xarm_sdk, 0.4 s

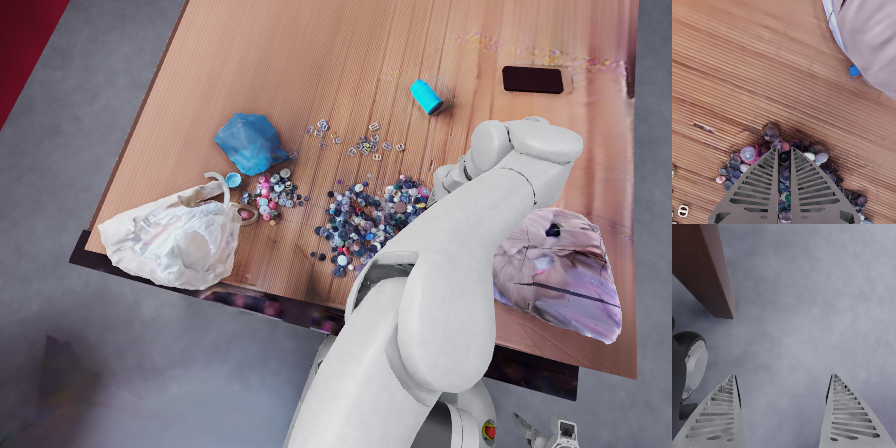R 211 -411 -295, 24 -25 -94, 16 -94 29, 119. L 604 143 31, 1 0 -100, -88 -47 -1, 14. Base. Camera 310 317 772, 24 4 -97, 34 -94 5
right.set_servo_cartesian([210.6, -410.8, -294.6, 162.9, -11.1, 12.9])
right.set_gripper_position(844)
left.set_servo_cartesian([604.0, 142.8, 30.8, -179.6, -0.3, -62.0])
left.set_gripper_position(97)
base.move(0.0, 0.0, 0.0)

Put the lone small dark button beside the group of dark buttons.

left.set_servo_cartesian([602.7, 143.2, 33.0, -179.6, -0.2, -62.2])
left.set_gripper_position(80)
base.move(-0.1, 0.1, 0.0)
